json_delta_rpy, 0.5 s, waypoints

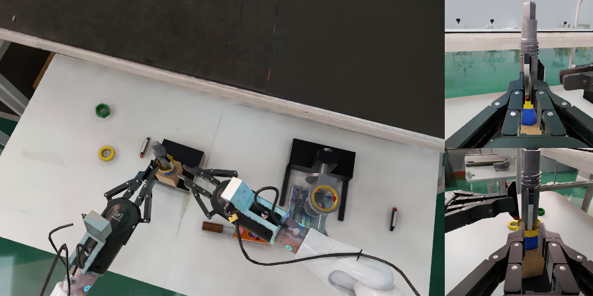R 435 130 173, 36 92 -14, 93 -36 1, 16. L 426 202 181, 93 -34 12, -34 -94 1, 6. Camera 232 5 931, 34 7 -94, 20 -98 0

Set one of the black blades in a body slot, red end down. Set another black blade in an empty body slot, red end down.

{"right": {"position": {"x": -0.3, "y": -1.0, "z": 0.9}, "rotation": {"roll": 0.0, "pitch": -0.2, "yaw": 0.0}}, "left": {"position": {"x": 0.6, "y": -4.3, "z": 0.3}, "rotation": {"roll": 0.1, "pitch": 0.0, "yaw": -0.3}, "grip": 0.00}}
